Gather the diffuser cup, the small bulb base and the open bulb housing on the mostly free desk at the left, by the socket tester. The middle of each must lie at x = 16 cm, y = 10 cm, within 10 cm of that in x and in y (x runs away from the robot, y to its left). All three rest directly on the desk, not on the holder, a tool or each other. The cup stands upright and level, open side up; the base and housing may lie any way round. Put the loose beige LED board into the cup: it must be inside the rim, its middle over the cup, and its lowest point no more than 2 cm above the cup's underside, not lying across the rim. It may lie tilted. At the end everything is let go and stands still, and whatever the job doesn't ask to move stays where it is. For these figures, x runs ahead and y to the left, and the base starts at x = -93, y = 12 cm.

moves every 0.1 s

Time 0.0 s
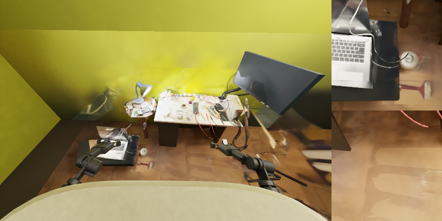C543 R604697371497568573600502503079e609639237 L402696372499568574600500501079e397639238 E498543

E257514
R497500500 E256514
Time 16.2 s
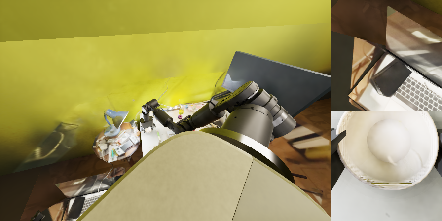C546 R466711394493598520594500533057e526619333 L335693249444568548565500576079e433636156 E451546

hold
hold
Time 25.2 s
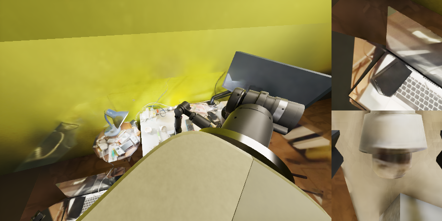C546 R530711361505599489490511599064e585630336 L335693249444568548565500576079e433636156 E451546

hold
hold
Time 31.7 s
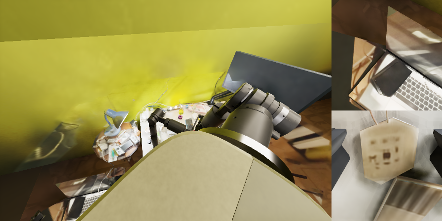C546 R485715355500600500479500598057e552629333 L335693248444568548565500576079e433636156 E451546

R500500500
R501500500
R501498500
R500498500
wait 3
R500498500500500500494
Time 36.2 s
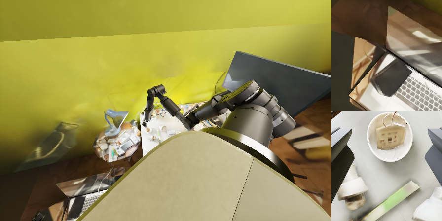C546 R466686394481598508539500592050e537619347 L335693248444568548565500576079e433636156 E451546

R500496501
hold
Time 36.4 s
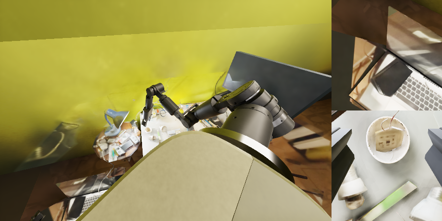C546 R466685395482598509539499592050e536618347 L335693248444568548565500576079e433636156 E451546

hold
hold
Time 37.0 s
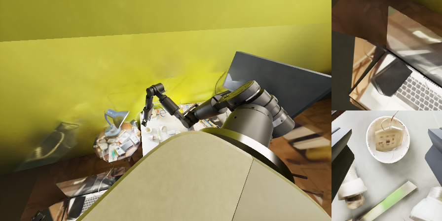C546 R466685395482598509539499592050e536618347 L335693248444568548565500576079e433636156 E451546

hold
hold
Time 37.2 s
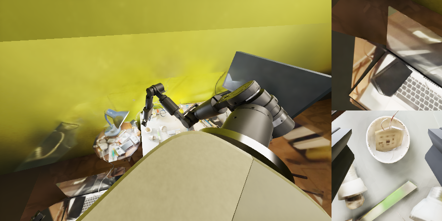C546 R466685395482598509539499592050e536618347 L335693248444568548565500576079e433636156 E451546

hold
hold
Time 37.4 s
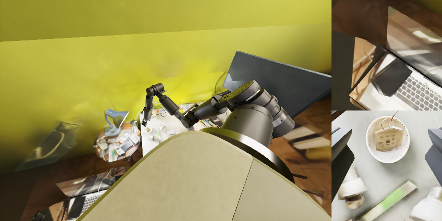C546 R466685395482598509539499592050e536618347 L335693248444568548565500576079e433636156 E451546

done
